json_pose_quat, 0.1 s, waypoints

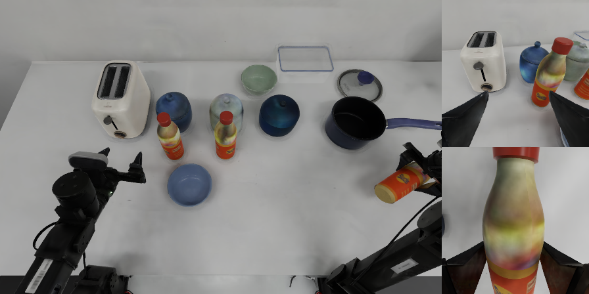R 286 -543 73, 2 6 -100, -87 -48 -5, 64. L 314 261 181, 92 -13 -38, -14 -99 0, 87. Camera 49 1 758, 44 1 -90, 0 -100 -1
{"right": {"position": [0.286, -0.543, 0.073], "rotation": [0.032, -0.862, 0.506, 0.009], "gripper": 0.064}, "left": {"position": [0.314, 0.261, 0.181], "rotation": [0.039, 0.828, -0.057, 0.556], "gripper": 0.087}}

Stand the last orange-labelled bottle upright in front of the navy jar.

{"right": {"position": [0.284, -0.540, 0.077], "rotation": [0.035, -0.863, 0.503, 0.016], "gripper": 0.048}, "left": {"position": [0.314, 0.260, 0.181], "gripper": 0.088}}
